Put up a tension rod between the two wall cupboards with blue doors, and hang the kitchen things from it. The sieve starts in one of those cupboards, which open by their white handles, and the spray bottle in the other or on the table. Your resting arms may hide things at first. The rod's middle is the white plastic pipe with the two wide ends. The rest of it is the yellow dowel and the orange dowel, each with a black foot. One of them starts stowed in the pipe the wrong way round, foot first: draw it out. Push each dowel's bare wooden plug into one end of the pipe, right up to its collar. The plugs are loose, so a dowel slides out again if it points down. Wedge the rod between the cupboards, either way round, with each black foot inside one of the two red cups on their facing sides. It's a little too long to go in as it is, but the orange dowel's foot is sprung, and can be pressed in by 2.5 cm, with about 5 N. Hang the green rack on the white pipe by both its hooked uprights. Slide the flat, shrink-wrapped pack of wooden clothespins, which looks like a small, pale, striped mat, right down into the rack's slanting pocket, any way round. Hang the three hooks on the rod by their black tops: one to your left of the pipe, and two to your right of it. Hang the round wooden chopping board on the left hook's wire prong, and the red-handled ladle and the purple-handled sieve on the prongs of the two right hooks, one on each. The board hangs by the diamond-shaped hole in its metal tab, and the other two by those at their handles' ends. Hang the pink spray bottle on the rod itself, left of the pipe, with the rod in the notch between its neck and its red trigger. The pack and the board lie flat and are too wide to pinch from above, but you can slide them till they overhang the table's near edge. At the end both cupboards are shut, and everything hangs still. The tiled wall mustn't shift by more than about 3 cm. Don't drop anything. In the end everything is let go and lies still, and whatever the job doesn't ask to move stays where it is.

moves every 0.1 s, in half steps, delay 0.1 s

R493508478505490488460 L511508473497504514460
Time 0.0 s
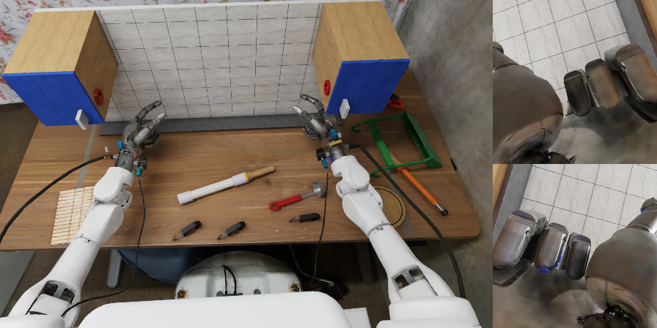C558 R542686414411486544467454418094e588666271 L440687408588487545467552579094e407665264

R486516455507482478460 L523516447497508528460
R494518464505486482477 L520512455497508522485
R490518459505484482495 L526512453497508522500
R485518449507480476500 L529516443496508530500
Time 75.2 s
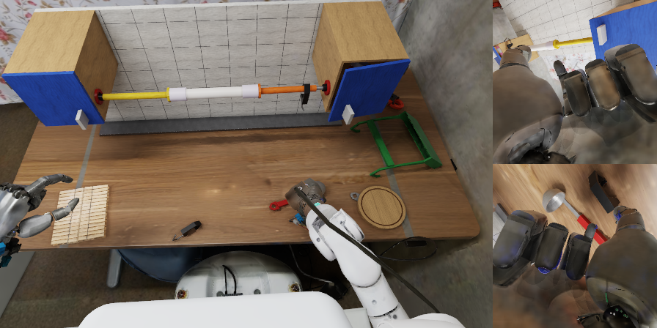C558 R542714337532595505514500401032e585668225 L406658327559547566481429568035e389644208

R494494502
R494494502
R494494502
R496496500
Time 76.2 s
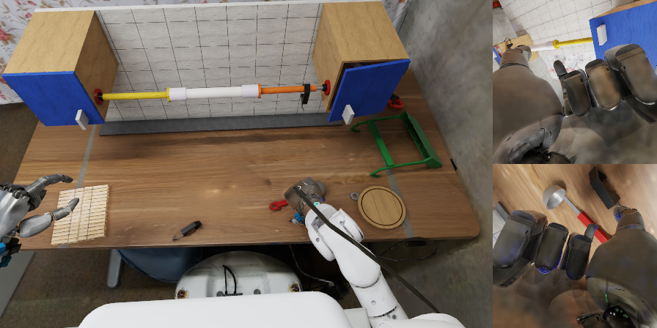C558 R541713337531595506514501401032e585668225 L406658327559547566481429568035e389644208

R514558493
R512550493
R510534497
R508524498
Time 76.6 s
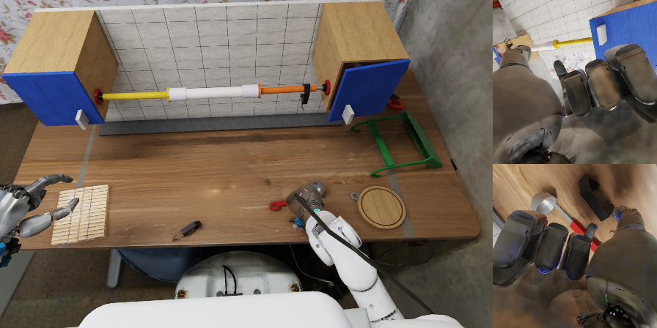C558 R543723337531595505514501401032e585667222 L406658327559547566481429568035e389644208

R506510500
R504504500
R504502500498500500466
R504502500498500500466
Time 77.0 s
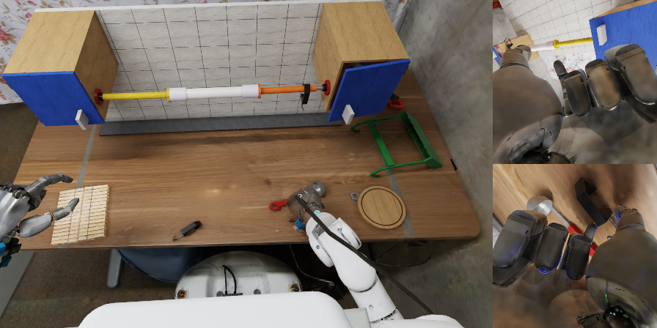C558 R543724337530595505514500401011e585667222 L406658327559547566481429568035e389644208

R506502502500500498491
R504502500500500498492
R500500500500500500492
hold
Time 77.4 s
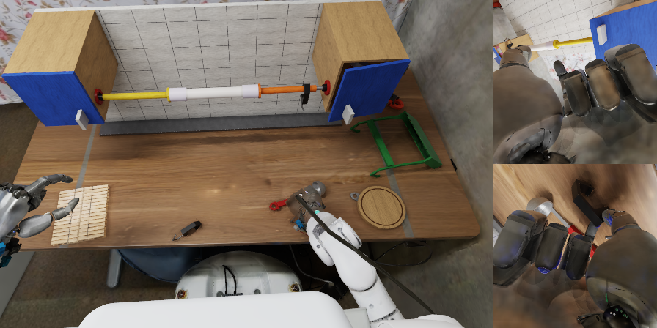C558 R544724337531595505514500401010e585667222 L406658327559547566481429568035e389644208

R500480500
R500460500
R502436506
R502424506
R502448506
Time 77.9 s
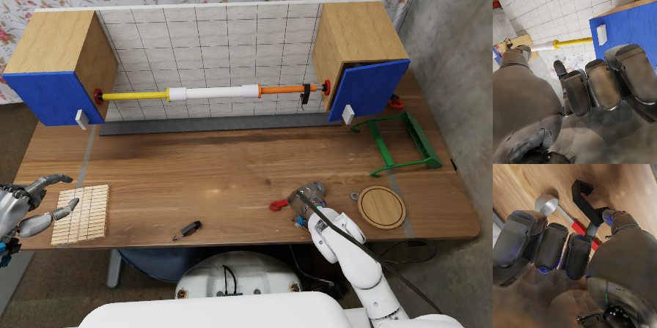C558 R544715336531595503514499401010e586667224 L406658327559547566481429568035e389644208

R502476508
R502496502
hold
hold
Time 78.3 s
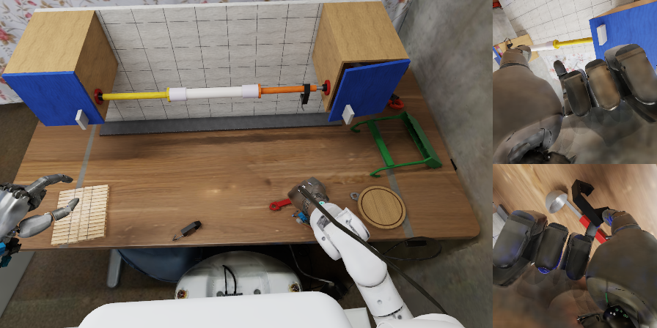C558 R544712337531595504514500401010e587667225 L406658327559547566481429568035e389644208

hold
R495482512512490493492
R489468523523482485492
R481464523525476483492
R479466523525476485492
R481464523525478483492
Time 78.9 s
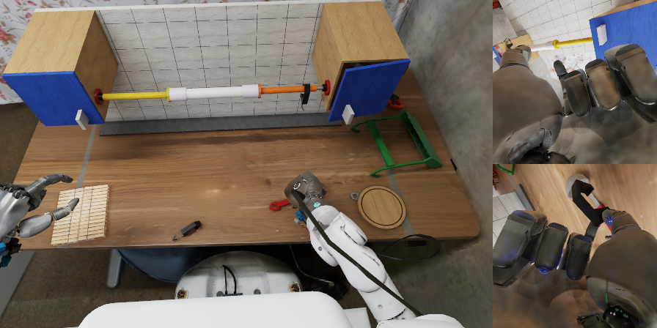C558 R542705342538589523526513404010e590665225 L406658327559547566481429568035e389644208

R481466521523478483492
R479466521525476485492
R483466523525476483492
R483468521525478483492
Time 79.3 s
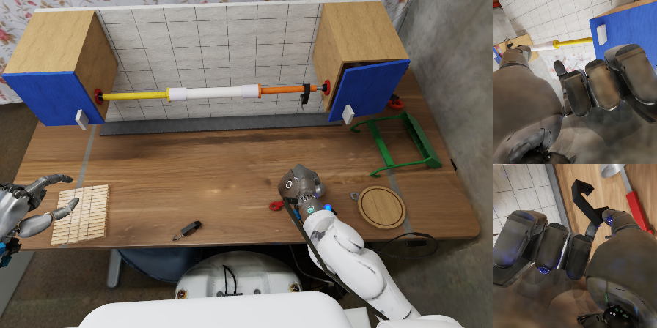C558 R540698348544578546543526414010e596662225 L406658327559547566481429568035e389644208

R483466523525478483492
R483468523523478483492
R485468525525478483492
R485468525525478483492
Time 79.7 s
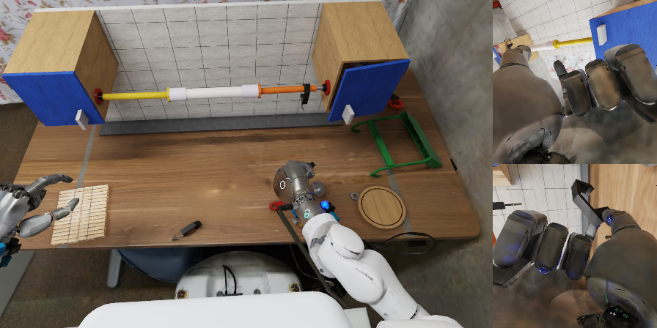C558 R536688354543559568562536430010e603657228 L406658327559547566481429568035e389644208

R485470523525478483492
R487470525525478483492
R487470525523478483492
R489468527525478483492
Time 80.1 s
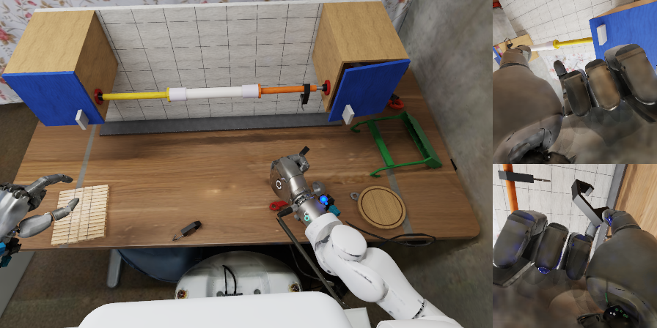C558 R533682359537540584576538448010e608653231 L406658327559547566481429568035e389644208

R490462532527480483492
R492466530525480483492
R488466529525478483492e524478533
R490466532527478481492
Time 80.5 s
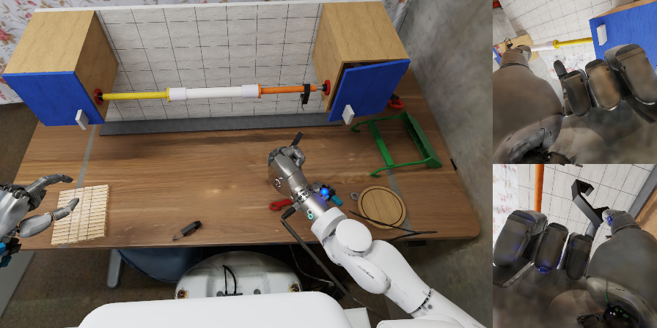C558 R531675365528522593586537465010e612650235 L406658327559547566481429568035e389644208

R490466532527480481492
R490466530525480483492
R488464531525478483492
R490464534527478481492
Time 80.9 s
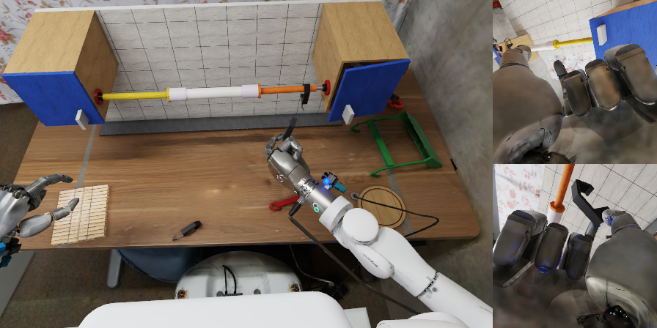C558 R527666371512498599595529489010e615646243 L406658327559547566481429568035e389644208

R492464534527480483492
R490466532525480483492
R490464532527478483492
R490462534527478483492
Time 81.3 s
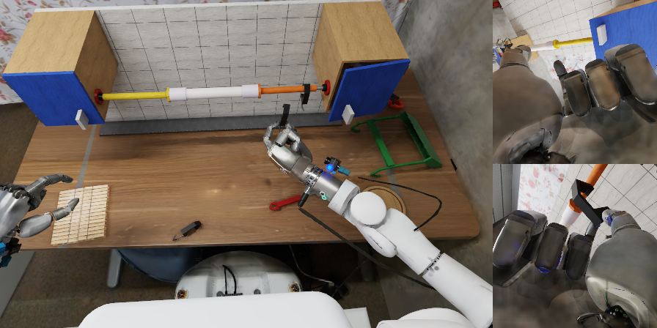C558 R525658377495478598598517509010e616645250 L406658327559547566481429568035e389644208

R492464536527480481492
R497476524517490489492
R501490512
hold
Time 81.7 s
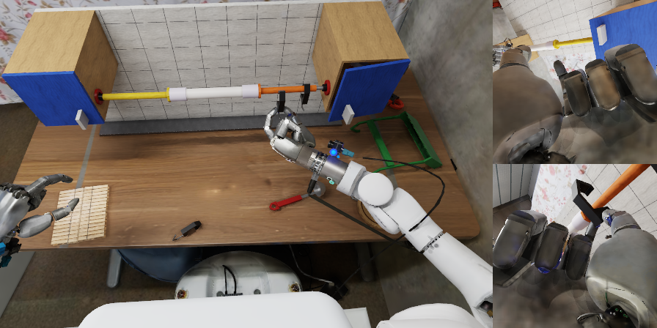C558 R524653381485468594598508519010e615646257 L406658327559547566481429568035e389644208

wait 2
R498506508498498500492
R499508516
R501506526
R498502532
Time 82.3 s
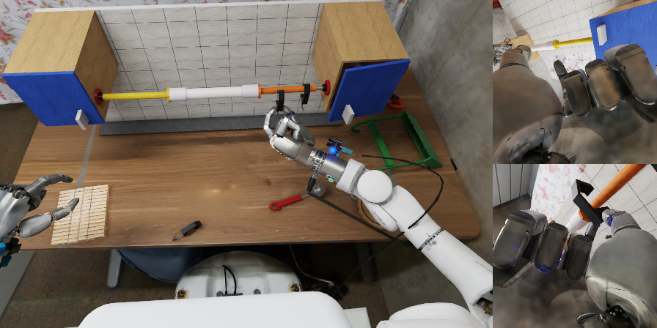C558 R524654384484469594598508520010e614647259 L406658327559547566481429568035e389644208

R498500532
R499500528e495500524
R499502522e497498520
R499504518
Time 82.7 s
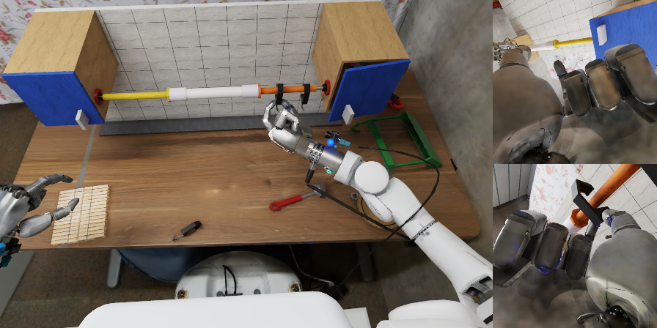C558 R523654389484469594598508519010e612648262 L406658327559547566481429568035e389644208

R499508514
R499512512
R500512508
R500512504
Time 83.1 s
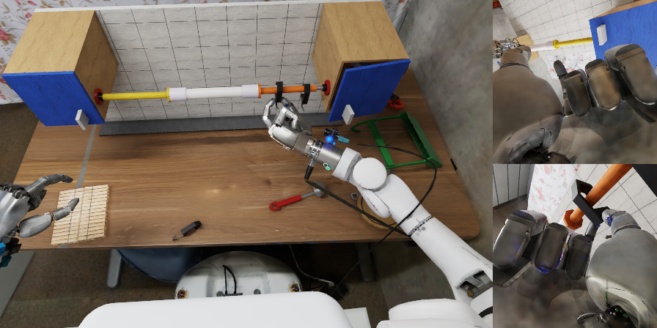C558 R523656392484469594598508519010e611649265 L406658327559547566481429568035e389644208

R498514502
R498516502
R498510502e504494506
Re506490504
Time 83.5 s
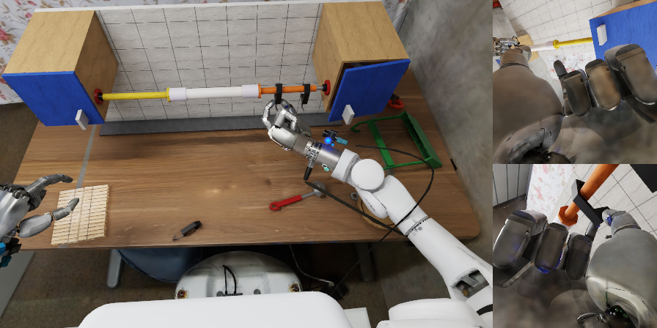C558 R523658392484469594598508519010e610650265 L406658327559547566481429568035e389644208

R500502500498500498527
R502502500498500498527
R502502500500500500520
hold
